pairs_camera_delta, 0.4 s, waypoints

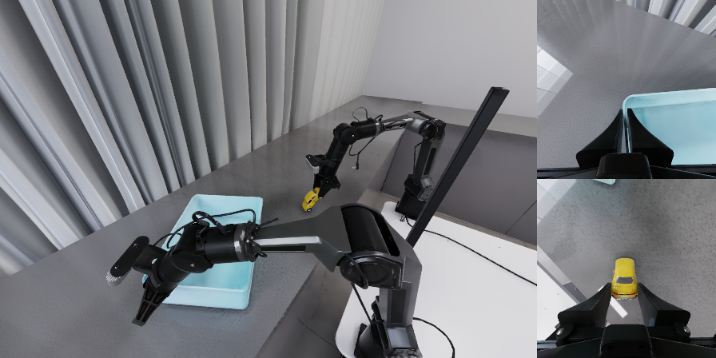R 188 42 747, -26 85 46, -19 -51 84, 42. L -251 238 445, -60 59 54, 14 -58 80, 5. Camera 533, 0 -83 -55

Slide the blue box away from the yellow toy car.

R: position x=-2 y=-8 z=-23 rotation rx=+1.9 ry=-1.4 rz=+5.0 grip=-5 | L: position x=-32 y=+10 z=-25 rotation rx=+0.1 ry=+5.6 rz=+5.9 grip=-5
